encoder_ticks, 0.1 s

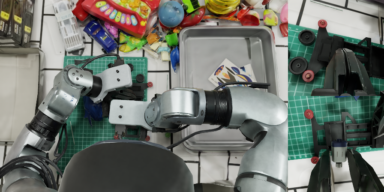R joints -78 -30 68 -20 74 75 -5, 176 12 53, -1 31 -95, 100 -5 -3, 19. L joints -32 34 -25 -2 -2 39 -68, 235 37 26, -4 -74 -67, -96 -16 23, 0. Camera 114 0 734, 17 1 -98, 6 -100 0
1156,1708,2826,1820,2892,2905,1996,19,1679,2432,1767,2024,2021,2488,1272,0

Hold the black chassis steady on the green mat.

1143,1728,2847,1829,2862,2895,2016,0,1678,2432,1764,2023,2023,2500,1273,0
